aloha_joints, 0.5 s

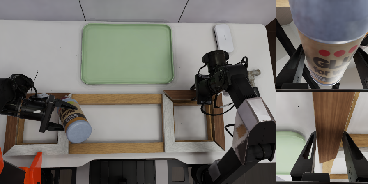R joints 7 112 -88 62 13 97, 314 -256 68, 0 20 -98, -100 0 0, 37. L joints -1 105 -75 80 -64 -34, 217 169 167, -18 -91 -39, 80 -36 47, 67. Camera 146 1 873, 21 -6 -98, -2 -100 6
[-0.023, 1.829, -1.305, 1.402, -1.126, -0.591, 0.71, 0.119, 1.956, -1.541, 1.082, 0.221, 1.687, 0.39]

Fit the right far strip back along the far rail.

[-0.023, 1.829, -1.305, 1.402, -1.126, -0.591, 0.50, 0.115, 1.957, -1.489, 1.028, 0.227, 1.686, 0.15]
